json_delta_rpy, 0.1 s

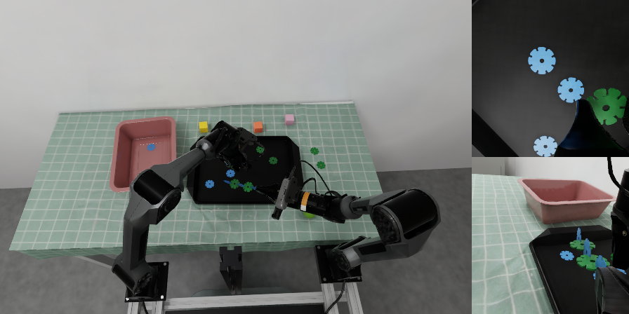R 210 -74 148, 45 84 -30, 89 -42 15, 1. L 336 -1 89, 10 -9 -99, -67 -74 0, 31. Camera -111 20 932, 49 -3 -87, -8 -100 -1

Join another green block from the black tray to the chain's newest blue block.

{"right": {"grip": 0.00}, "left": {"position": {"x": -1.3, "y": 10.1, "z": 5.7}, "rotation": {"roll": -0.2, "pitch": -1.6, "yaw": -7.1}, "grip": 0.25}}
